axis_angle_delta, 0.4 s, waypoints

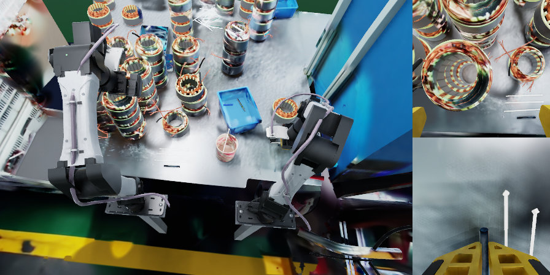R 284 -315 24, 0 15 -99, 100 4 0, 3. L 278 273 318, 47 1 -88, 1 -100 -1, 94. Camera -177 -14 878, 48 2 -88, 8 -100 2

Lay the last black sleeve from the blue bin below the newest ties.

right position: -0.7 -0.1 -0.8; rotation: -0.43 0.90 0.01 1.8; gripper: 0.0
left position: 0.0 0.0 0.0
